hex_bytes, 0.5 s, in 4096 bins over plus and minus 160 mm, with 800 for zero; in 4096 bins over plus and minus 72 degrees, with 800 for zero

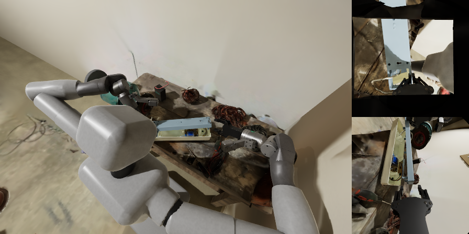R 210 622 384, -66 40 64, -11 -89 45, 52. L -151 660 381, 45 79 -42, -5 -45 -89, 3. Camera 791, 0 82 57, 100 0 0

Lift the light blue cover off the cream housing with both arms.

7FF80B8978008008004E2801801802800800800FFF
